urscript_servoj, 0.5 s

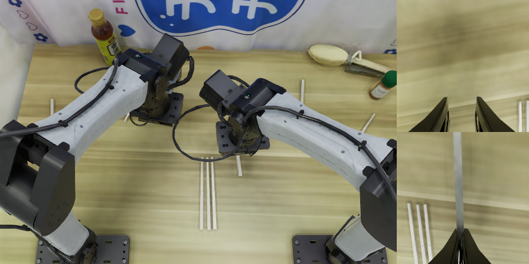R joints 45 99 71 -61 -1 39, 219 -59 71, 1 3 -100, 10 -100 -2, 5. L joints -30 101 74 -58 1 -19, 289 109 75, 7 -5 -100, -20 -98 4, 27. Camera -17 27 854, 33 0 -94, 0 -100 0
servoj([0.7799, 1.7268, 1.2384, -1.0581, -0.0149, 0.6847]) # right
rq_move(242) # right
servoj([-0.5302, 1.7617, 1.2883, -1.0112, 0.0095, -0.3298]) # left
rq_move(185) # left

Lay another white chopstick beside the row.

servoj([1.1204, 1.5730, 1.0085, -1.0113, -0.0189, 1.1208]) # right
rq_move(255) # right
servoj([-0.2648, 2.1029, 1.6993, -1.1234, 0.0041, 0.1435]) # left
rq_move(183) # left
